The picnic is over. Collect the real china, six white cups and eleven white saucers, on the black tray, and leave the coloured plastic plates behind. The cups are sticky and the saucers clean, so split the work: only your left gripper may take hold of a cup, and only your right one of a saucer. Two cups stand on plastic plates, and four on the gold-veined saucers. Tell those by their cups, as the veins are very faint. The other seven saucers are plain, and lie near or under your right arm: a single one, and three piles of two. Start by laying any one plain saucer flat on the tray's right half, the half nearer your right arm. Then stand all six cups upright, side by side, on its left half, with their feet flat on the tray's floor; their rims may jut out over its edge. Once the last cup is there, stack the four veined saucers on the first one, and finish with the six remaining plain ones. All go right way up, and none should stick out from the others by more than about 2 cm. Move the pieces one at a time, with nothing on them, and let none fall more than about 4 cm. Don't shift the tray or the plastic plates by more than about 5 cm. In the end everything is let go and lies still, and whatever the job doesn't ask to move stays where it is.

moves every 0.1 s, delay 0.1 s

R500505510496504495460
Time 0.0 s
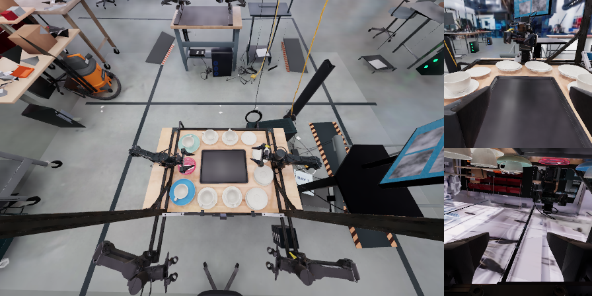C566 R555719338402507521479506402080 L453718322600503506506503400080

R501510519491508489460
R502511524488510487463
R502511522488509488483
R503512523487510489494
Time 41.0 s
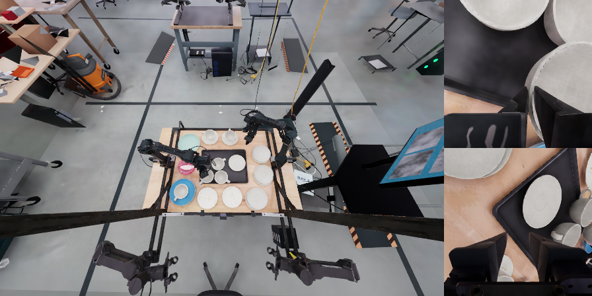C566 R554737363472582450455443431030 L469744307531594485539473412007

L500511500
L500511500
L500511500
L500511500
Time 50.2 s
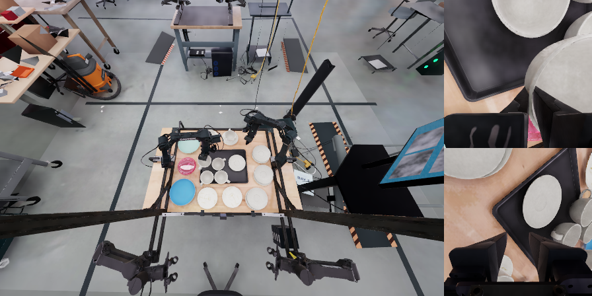C566 R554737363472582450455443431030 L469734335495596474478473406005

L496513500
L500513500
L501513500
L500513501
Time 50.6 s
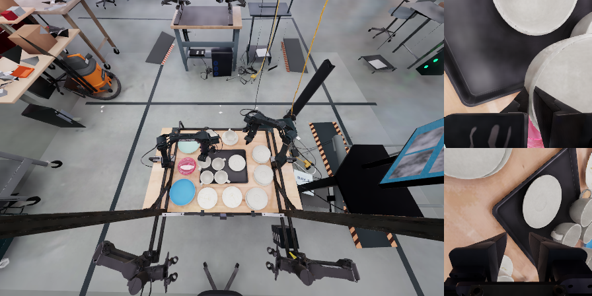C566 R554737363472582450455443431030 L468739335497597474478474406005

L500514501
L501514500
L500513500
L500513500
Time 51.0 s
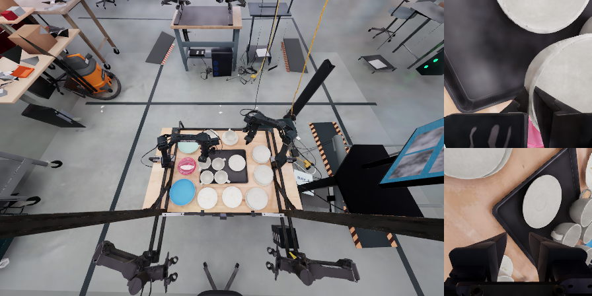C566 R554737363472582450455443431030 L468745335498597474478474406005

L500513500
L500513500
L500511500
L500509500
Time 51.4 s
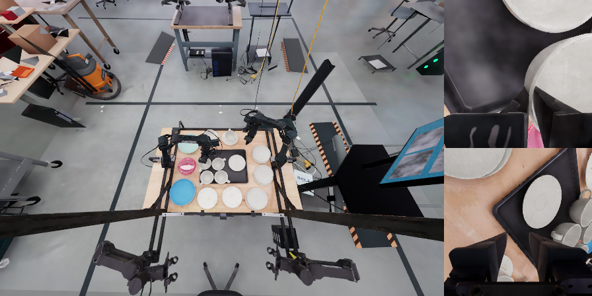C566 R554737363472582450455443431030 L468750335498597474478474406005

L500506500
L499505500
L500503500
L500502500
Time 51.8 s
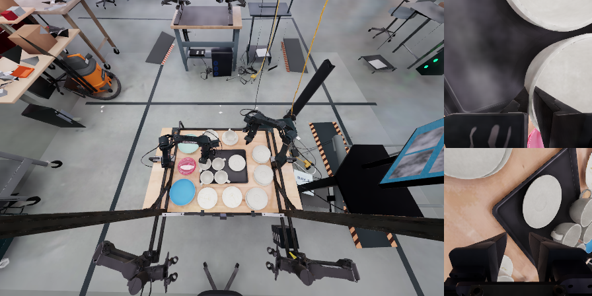C566 R554737363472582450455443431030 L468752335498597474478474406005

L500501500500500500514
L500500500500500500512
L499500500500500500510
hold
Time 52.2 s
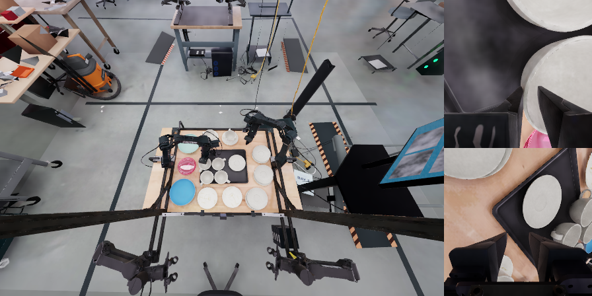C566 R554737363472582450455443431030 L468752335498597474478474406015

hold
hold
L500494502
L501488503
L503480505
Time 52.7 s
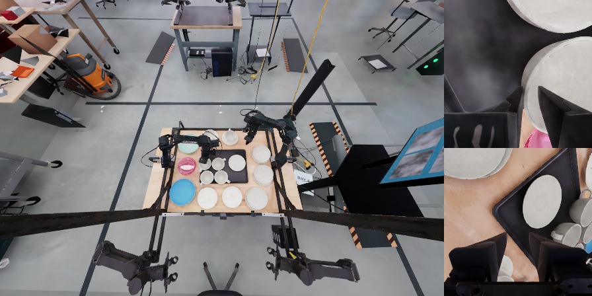C566 R554737363472582450455443431030 L469750336498597474478475406016

L502475506
L502475504500500500516
L500478501500500500516
L500488500500500500510
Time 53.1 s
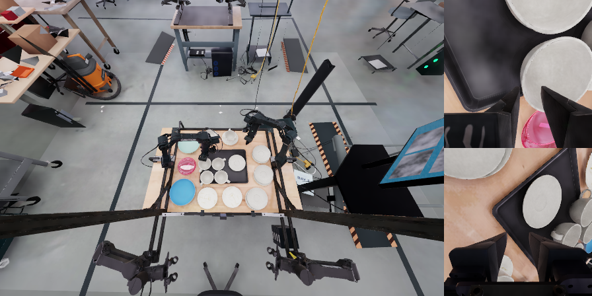C566 R554737363472582450455443431030 L469741337497596474478474406030

L501495500
hold
hold
hold
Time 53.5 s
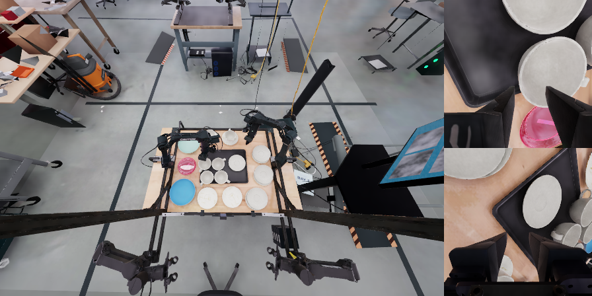C566 R554737363472582450455443431030 L469740337498597474478474406032

hold
L508501505501501497500
L528503517502503490500
L553504534504505480500
L572504550507507473500
L579500562511508469500
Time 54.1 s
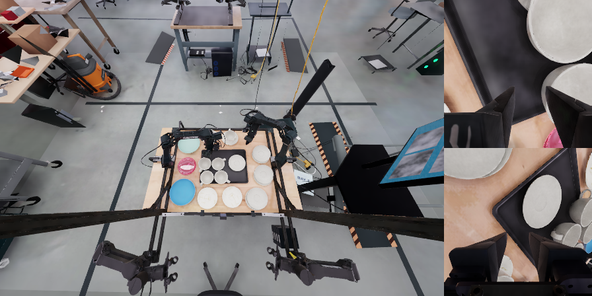C566 R554737363472582450455443431030 L487742349519596478467485407032

L576496569514508469500
L565493568515508472500
L549492557514507478500
L528494537509504487500
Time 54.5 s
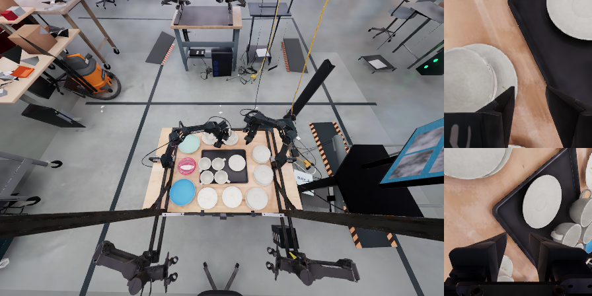C566 R554737363472582450455443431030 L514741376553585492458518411032

L511498515504502495500
L502501502
hold
hold
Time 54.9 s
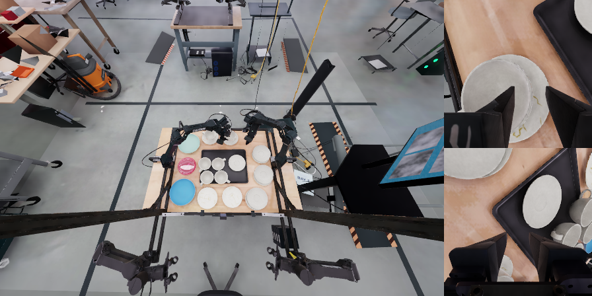C566 R554737363472582450455443431030 L516741380556583494457522412032

L500500498
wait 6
L501506502501499499500
L504511501502499498500
L503515502502499498500
L502509500
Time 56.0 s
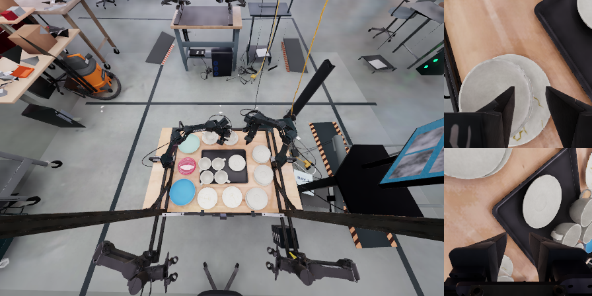C566 R554737363472582450455443431030 L517744380558581496458525413032

L501510502
L501512504
L501514503
L501514503
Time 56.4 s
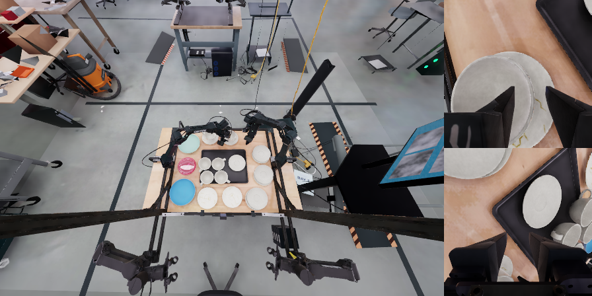C566 R554737363472582450455443431030 L517748381558581496458525413032

L501511502500500500493
L501509501500500500493
L501504501500500500489
L500503501500500500492
